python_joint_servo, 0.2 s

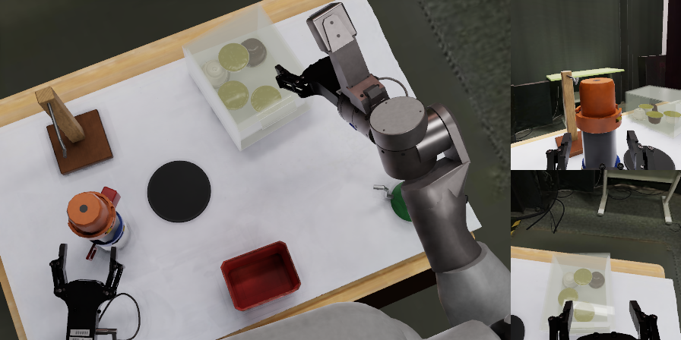R joints -8 13 1 -124 7 62 7, 464 -223 249, 78 14 -61, 16 -99 -2, 70. L joints 18 38 41 -78 -13 -59 16, 336 183 150, 88 -43 18, -44 -90 -2, 69. Camera 97 9 1214, 24 -10 -97, -39 -92 0
right.servo_j([-0.134, 0.223, 0.011, -2.163, 0.120, 1.081, 0.118])
right.gripper.move(0.070)
left.servo_j([0.308, 0.655, 0.723, -1.357, -0.233, -1.022, 0.286])
left.gripper.move(0.069)

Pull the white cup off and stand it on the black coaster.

left.servo_j([0.225, 0.782, 0.825, -1.340, -0.435, -1.025, 0.089])
left.gripper.move(0.070)
